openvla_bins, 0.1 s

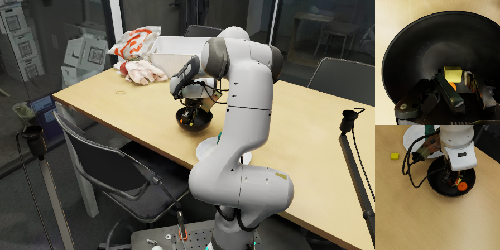R 8 -2 1435, -12 78 62, -46 51 -73, 47. Camera 842, -1 -82 -57

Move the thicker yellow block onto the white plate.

128 128 128 128 128 128 125
